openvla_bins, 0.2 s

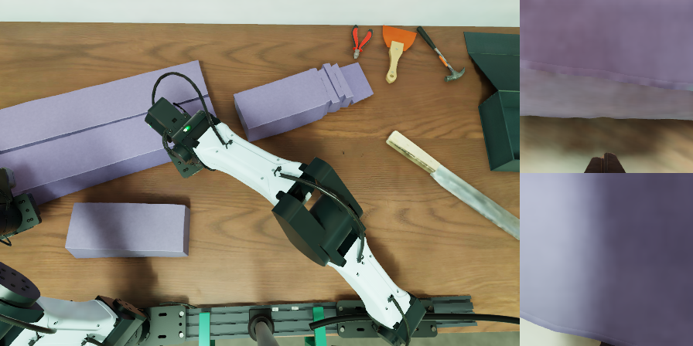R -147 -34 809, -17 14 98, 82 -52 22, 0. L -500 87 751, -16 1 99, 91 -38 15, 0. Camera 785, 4 -32 -95

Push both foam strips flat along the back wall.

122 117 131 131 125 127 0 119 109 134 133 127 131 0
